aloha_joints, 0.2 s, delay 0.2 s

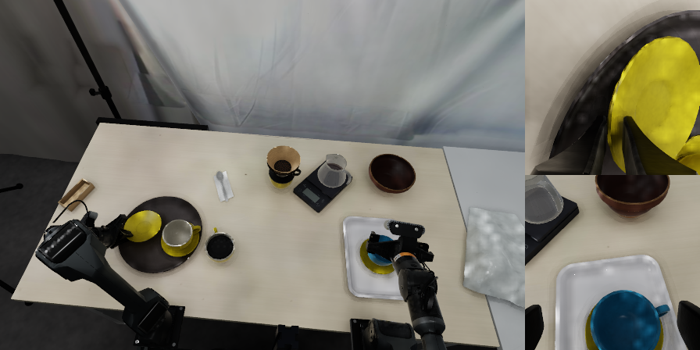R joints -3 46 -24 -5 27 7, 238 -330 191, 73 -8 -68, -11 -99 0, 99. L joints 59 111 -54 -43 56 44, 245 480 33, 40 -37 -84, 62 -56 54, 12. Camera -137 15 1023, 56 3 -83, 8 -100 2
[1.027, 1.939, -0.944, -0.742, 0.974, 0.763, 0.12, -0.052, 0.809, -0.427, -0.092, 0.472, 0.119, 0.99]

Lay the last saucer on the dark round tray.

[1.017, 1.956, -0.935, -0.757, 0.941, 0.764, 0.10, -0.052, 0.809, -0.427, -0.092, 0.472, 0.119, 1.00]
